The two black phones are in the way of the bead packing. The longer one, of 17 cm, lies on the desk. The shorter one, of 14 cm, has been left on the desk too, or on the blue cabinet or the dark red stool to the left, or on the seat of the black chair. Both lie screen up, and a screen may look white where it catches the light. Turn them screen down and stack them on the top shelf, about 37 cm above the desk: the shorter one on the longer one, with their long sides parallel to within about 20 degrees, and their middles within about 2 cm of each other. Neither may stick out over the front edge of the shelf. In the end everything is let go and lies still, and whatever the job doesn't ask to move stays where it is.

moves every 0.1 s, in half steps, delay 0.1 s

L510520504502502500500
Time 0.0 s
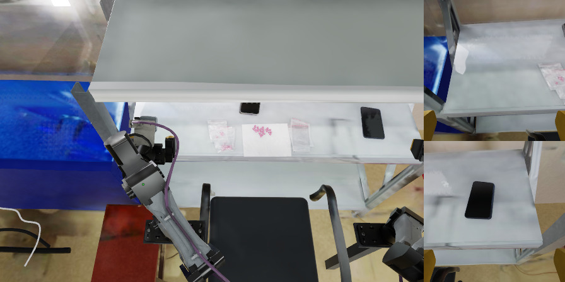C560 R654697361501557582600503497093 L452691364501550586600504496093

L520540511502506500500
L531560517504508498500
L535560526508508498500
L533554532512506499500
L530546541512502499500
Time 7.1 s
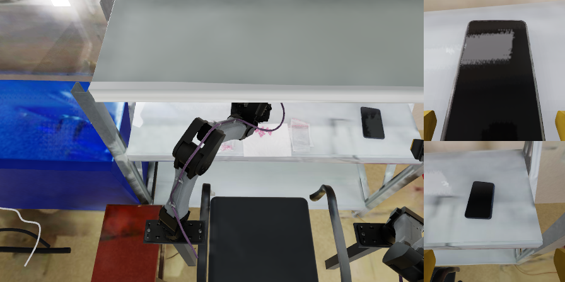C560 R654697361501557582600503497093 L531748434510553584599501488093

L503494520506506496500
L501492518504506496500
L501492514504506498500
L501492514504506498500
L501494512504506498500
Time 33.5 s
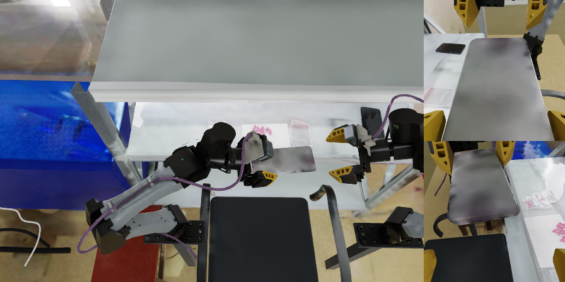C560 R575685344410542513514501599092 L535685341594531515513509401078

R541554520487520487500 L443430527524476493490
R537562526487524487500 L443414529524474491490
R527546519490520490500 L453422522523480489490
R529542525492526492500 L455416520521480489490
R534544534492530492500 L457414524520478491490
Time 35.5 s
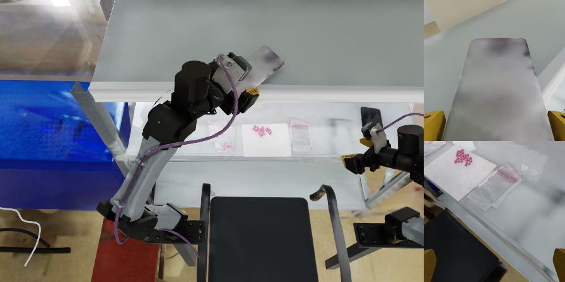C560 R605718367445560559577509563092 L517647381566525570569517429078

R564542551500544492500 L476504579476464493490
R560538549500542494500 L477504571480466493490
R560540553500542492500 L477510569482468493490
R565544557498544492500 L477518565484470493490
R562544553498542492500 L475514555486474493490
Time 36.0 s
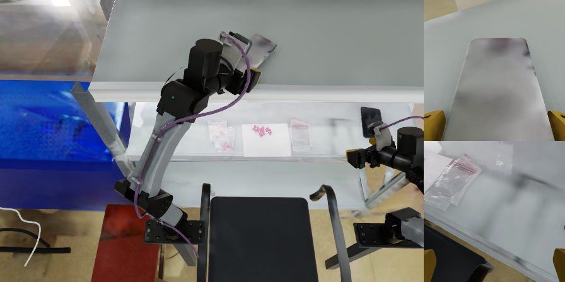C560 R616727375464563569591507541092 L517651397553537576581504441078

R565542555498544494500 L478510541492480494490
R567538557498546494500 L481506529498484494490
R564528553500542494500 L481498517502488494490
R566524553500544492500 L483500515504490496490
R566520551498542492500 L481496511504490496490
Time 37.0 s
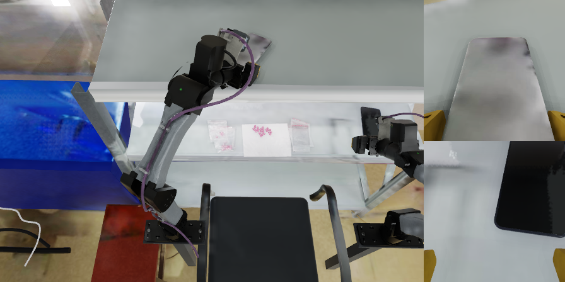C560 R633741388494571570600504504092 L516656403550539578585499447079

R538480538504524494500 L480500501502492500490
R535482532504522494500 L480500501502492500490
R529482525504518494500 L480500501500492500490
R527482523504516496500 L480502501500492500490
R529482525504516496500 L480502501500492502490
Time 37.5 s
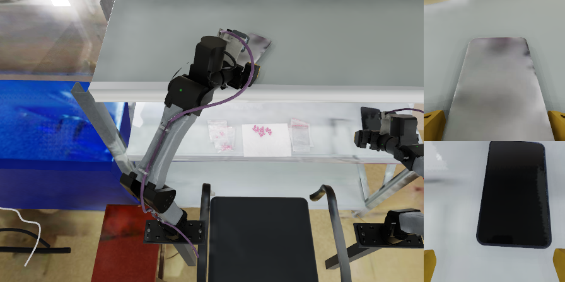C560 R637740392501572569600503495092 L516656403550538578585499447079

R529482525502516494500 L482502501500494502490
R527484525502516494500 L488504501
R523484519502514494500 L496502498
R521488515502512494500 L500502496
R520488511502510494500
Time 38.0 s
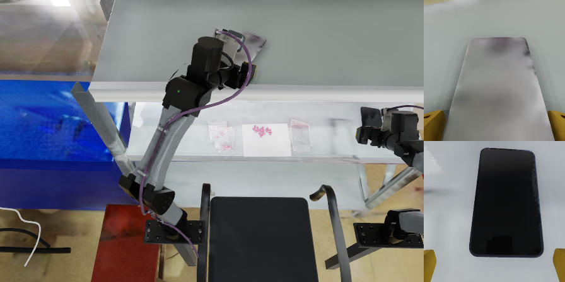C560 R639739394504572569600503491092 L514656404547538580587499450079

R518490511502510496500 L502502498
R518490511502510496500 L502502498
R516490511502508496500 L502502498
R514490509502508496500
R510494506
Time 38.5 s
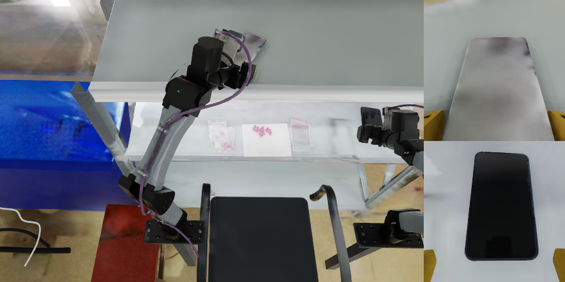C560 R640738395507571570599502488092 L514656404547538580587499450079

R506498502
hold
hold
hold
hold
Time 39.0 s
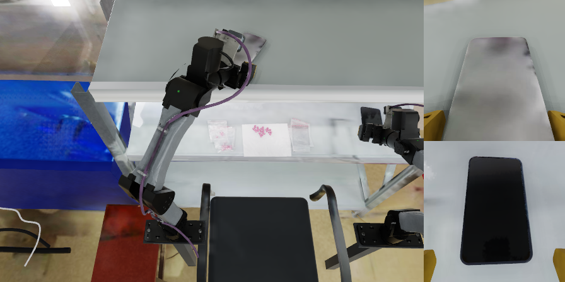C560 R641738396509571570599501486092 L514656404547538580587499450079

R502506508 L500502498500500500516
R503514514 L500502498500500500516
R505520524 L500502498500500500514
R503520530 L502504500
R500520532 L502494500
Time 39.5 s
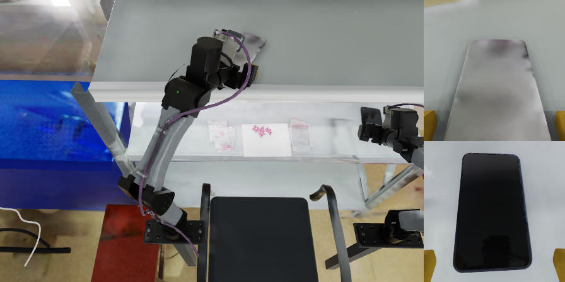C560 R643742398511573568599500484092 L513655403547537580587499450092

R500518534504496500500 L500484498
R498514532506494500500 L491464482
R497512530506494500500 L483448469
R495506526506492500500 L476462459
R491504522504492500500 L476486457494500504500
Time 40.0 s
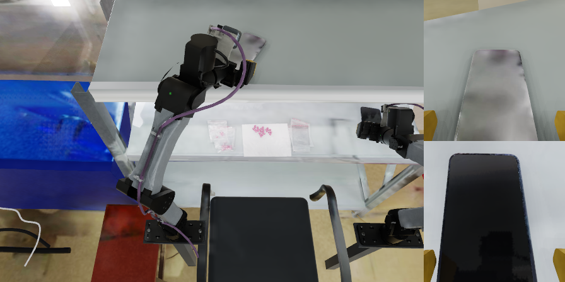C560 R644746402512572568598500483092 L510645398547533582587499450093

R491502516504492500500 L478506461490500506500
R489500514504492500500 L478502461492500506500
R489498512504492500500 L480492467
R490500510502492500500 L481486469
R492500508502492500500 L483488473
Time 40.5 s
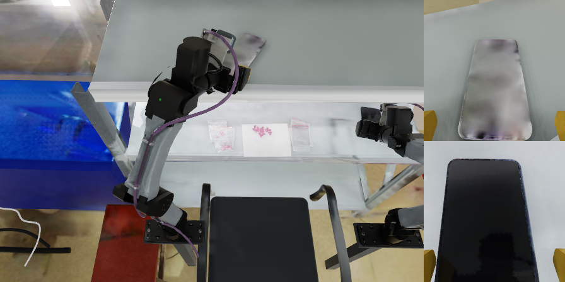C560 R644747404512572569598500482092 L507646392546539580587499450093

R492500506502492500500 L485488477
R490498506502492500500 L487488479
R490500506500492502500 L489488481
R492502504500492502500 L489488481
R494502504 L489486481
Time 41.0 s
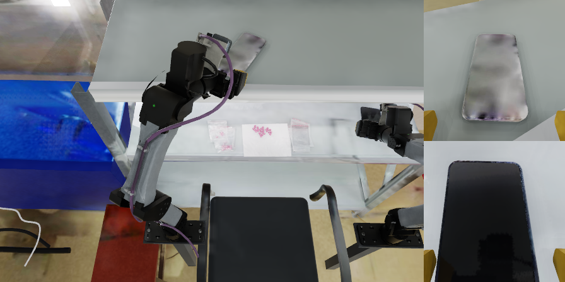C560 R644747405512571569599500483092 L505646388546539579587499450092

R494502502 L491488488
R496502502 L494488492
L496490496
L498490498
L498490498
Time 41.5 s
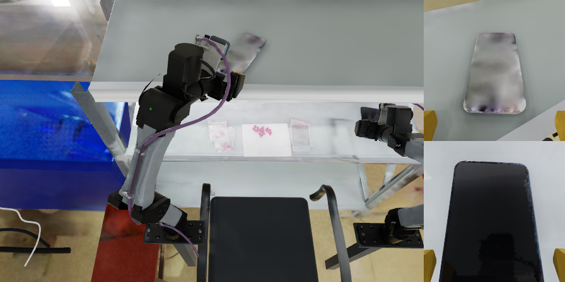C560 R643747405509571570599501486092 L504645387546539579587499450093

L498490498
L498494500
hold
hold
hold
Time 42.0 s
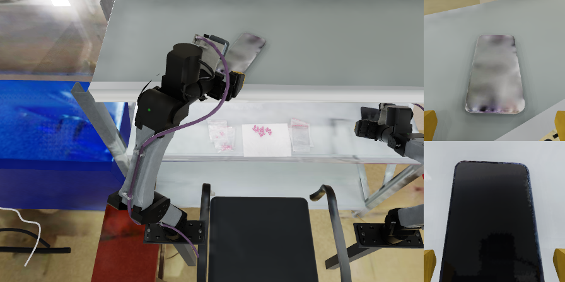C560 R643747405509571569599501486092 L503644386546538580587499450093

R500500500500502500460
R500500500500502500460
R500500498500502500460
R500500498500502500460
R500500498500502500460
